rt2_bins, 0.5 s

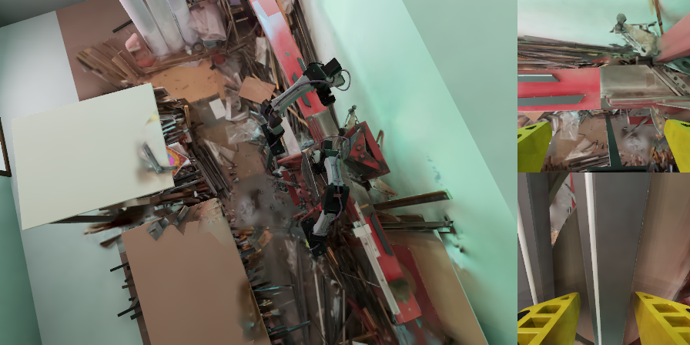R 181 30 14, 0 -10 -100, 99 10 -1, 45. L 278 351 296, 45 -2 -89, 0 -100 2, 94. Camera -248 -97 1397, 7 17 -98, 93 -36 0

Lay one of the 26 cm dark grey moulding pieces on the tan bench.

0 128 128 127 128 128 128 150 128 128 128 128 128 128 0
